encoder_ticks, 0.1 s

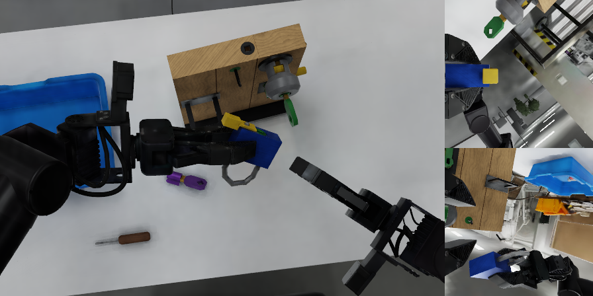R joints -30 -60 87 -97 53 14 -45, 389 -108 265, 64 77 4, -18 9 98, 46. L joints -40 41 -50 -89 75 40 -45, 418 -19 353, -5 -98 -17, -67 -10 73, 28. Camera 233 38 1178, 22 -2 -98, -11 -99 0
1703,1369,3042,944,2651,2205,1538,46,1598,2514,1473,1037,2900,2500,1537,28

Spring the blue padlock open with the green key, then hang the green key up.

1683,1390,3008,1022,2610,2114,1510,46,1598,2514,1473,1037,2900,2500,1537,0
